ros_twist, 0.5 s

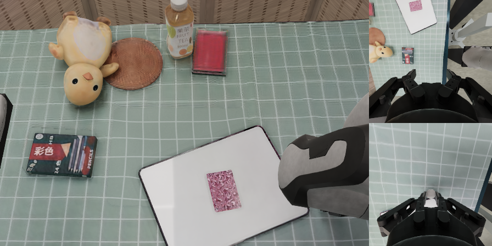R 406 -292 45, -3 2 -100, -100 -8 2, 26. L 327 255 310, 0 -1 -100, -100 -1 0, 85. Camera 103 -13 867, 50 0 -87, -1 -100 0

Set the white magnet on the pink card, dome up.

right_twist: {linear: {x: 0.001, y: 0.003, z: -0.001}, angular: {x: 0.00, y: 0.00, z: 0.00}}
right_gripper: {position: 0.014}
left_twist: {linear: {x: 0.000, y: 0.000, z: 0.000}, angular: {x: 0.00, y: 0.00, z: 0.00}}
left_gripper: {position: 0.085}
